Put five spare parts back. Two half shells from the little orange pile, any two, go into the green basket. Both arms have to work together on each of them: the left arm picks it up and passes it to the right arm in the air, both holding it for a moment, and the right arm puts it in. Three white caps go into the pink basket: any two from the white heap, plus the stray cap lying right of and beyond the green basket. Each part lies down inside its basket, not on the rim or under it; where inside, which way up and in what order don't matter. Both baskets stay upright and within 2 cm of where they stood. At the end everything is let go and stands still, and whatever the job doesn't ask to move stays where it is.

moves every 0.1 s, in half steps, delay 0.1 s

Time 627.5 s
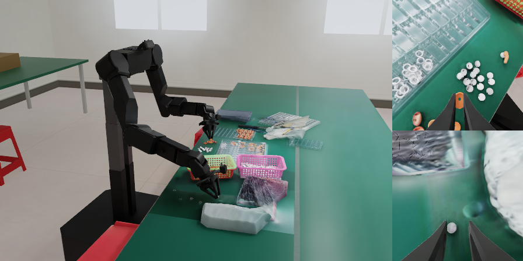C520 R520704596551583479464499407028e426650640 L520694739509575435416471455010e457664823

R513484512
R515486505500500494500
R511494500500500494500
R508496499
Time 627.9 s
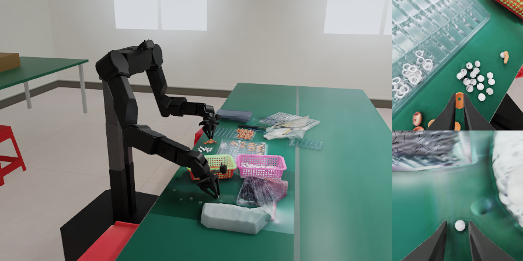C520 R521704599551584480464499407028e426651641 L520694739509575435416471455010e457664823

R506500500
R508502499
R506502500
R503504503
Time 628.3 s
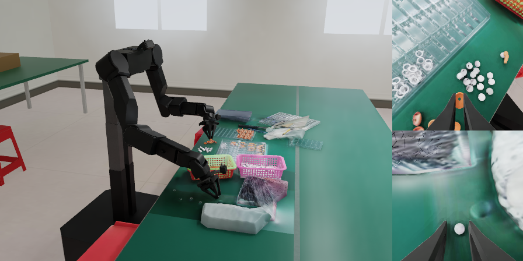C520 R521705598553582479464499407028e426651641 L520694739509575435416471455010e457664823

R501502504
R501502504
R501502504
R501502504
R501502504
hold
R499498503 L499474498495496504500
R499496503 L499450498490494508500
R501494502500500500480 L499434485483488511500
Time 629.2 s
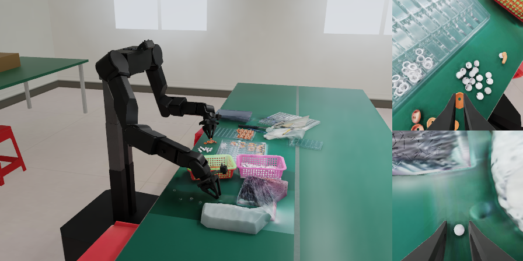C520 R522705598553582479464500407028e427650641 L520692740508575434418467453010e457664822

R501494502499500498480 L496438474479484517500
R503470503499500498488 L492458462475484518500e491510482
R503444503 L492474462477484517500e490508485
R511422507 L488490468481488518500
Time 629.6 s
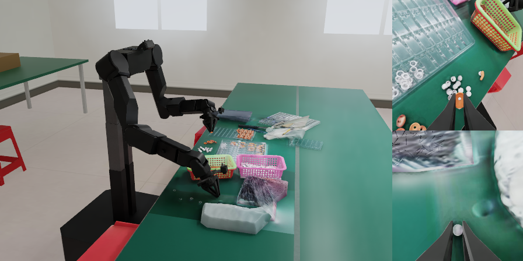C520 R521704599550584480465499406012e427651641 L521682735508565424430450450010e455666819

R524400508496498491500 L482490464481490518500
R527406505498498488506 L485494472485490516500
R534414517498496490500 L490492478484488515500
R539420528500496494500 L493488477482486515500e484508485
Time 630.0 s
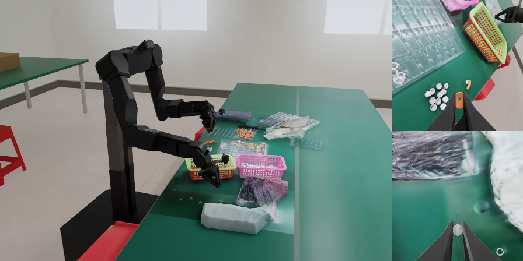C520 R522694602549585481466498406012e426652642 L519680729507556418441436451010e453668814

R546424532498496490500 L491490478486490514500e487506488
R557430538498494488500 L490492478487492511500
R556446547497492493500 L487488471482488515500
R551458545498492494500 L485492472484490515500
